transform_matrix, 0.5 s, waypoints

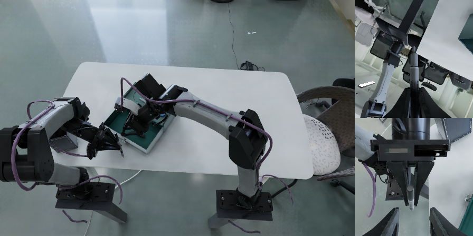R 173 146 236, -31 73 -61, 90 3 -44, 30. L 137 181 175, -20 -85 -49, 89 4 -45, 8. Camera -171 -38 918, 51 1 -86, 5 -100 2
right matrix: 0.303 0.900 -0.315 0.173 0.682 0.026 0.731 0.146 0.666 -0.436 -0.605 0.236; gripper: 0.030
left matrix: -0.399 0.894 -0.203 0.137 0.527 0.043 -0.849 0.181 -0.751 -0.445 -0.488 0.175; gripper: 0.008

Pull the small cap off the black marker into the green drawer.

right matrix: 0.308 0.902 -0.302 0.167 0.667 0.021 0.745 0.170 0.678 -0.431 -0.595 0.223
left matrix: -0.396 0.896 -0.203 0.137 0.527 0.041 -0.849 0.181 -0.752 -0.443 -0.488 0.175; gripper: 0.000
